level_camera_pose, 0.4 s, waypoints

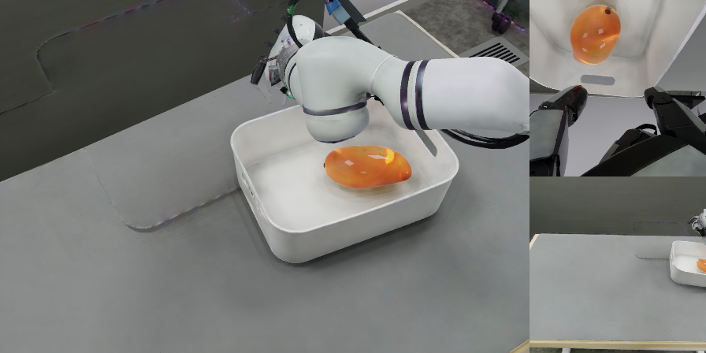R 101 638 651, 68 70 21, -38 10 92, 62, tips 36 26 153, 38 114 159, 11 69 89, -8 71 85, -27 74 81. Camera 764, 0 77 63, 100 0 0
R525660413568570521462510592062t500500500i500500500m500500500r500500500l500500500

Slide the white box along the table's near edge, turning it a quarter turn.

R519662421541589521452501587051t499504500i499496500
